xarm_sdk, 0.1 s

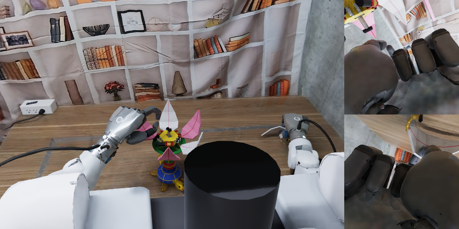R 672 -483 62, 57 -13 -81, -65 53 -54, 2, tips -26 -166 220, -24 -173 221, -7 -148 128, 12 -151 122, 32 -151 116. L 503 41 272, 51 -75 -43, 57 -7 82, 4, tips -35 160 224, -36 171 225, -12 147 136, 10 150 133, 29 151 125. Camera -204 71 813, 80 -8 -59, -10 -99 0
right.set_servo_cartesian([672.4, -483.3, 61.6, -146.1, 12.9, -120.9])
right.set_gripper_position(14)
right.move_thumb(-26.5, -165.5, 220.4)
right.move_index(-24.3, -172.8, 221.1)
right.move_middle(-6.5, -147.9, 127.6)
right.move_ring(12.4, -150.9, 121.8)
right.move_little(31.7, -150.8, 115.8)
left.set_servo_cartesian([502.7, 41.3, 271.8, 117.6, 22.9, 45.9])
left.set_gripper_position(38)
left.move_thumb(-34.9, 160.4, 224.3)
left.move_index(-36.2, 171.4, 224.7)
left.move_middle(-12.4, 146.9, 136.0)
left.move_ring(10.1, 149.5, 132.6)
left.move_little(28.7, 151.4, 125.1)

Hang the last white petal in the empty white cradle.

right.set_servo_cartesian([673.2, -478.6, 80.3, -145.8, 13.0, -121.0])
right.set_gripper_position(0)
right.move_thumb(-26.9, -164.7, 220.9)
right.move_index(-24.4, -173.2, 221.3)
left.set_servo_cartesian([502.7, 41.5, 271.6, 117.7, 22.9, 45.9])
left.set_gripper_position(37)
left.move_index(-36.2, 171.5, 224.8)
left.move_ring(10.2, 149.5, 132.7)
